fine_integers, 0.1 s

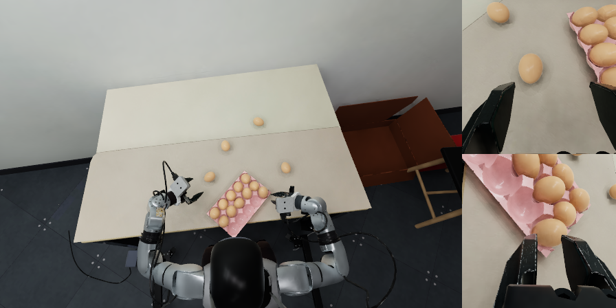R 261 -147 92, 32 69 -65, 90 0 44, 21. L 315 147 102, 49 -71 -50, -82 -58 2, 65. Camera 48 24 1025, 39 -2 -92, -4 -100 0
26055,-14664,9185,-17015,-20578,-11951,2075,31524,14730,10194,21186,-10789,12023,6454

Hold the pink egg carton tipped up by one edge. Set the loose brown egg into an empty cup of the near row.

25200,-14199,8387,-15110,-23506,-11143,1999,33822,13270,8784,21758,-11433,11004,6382
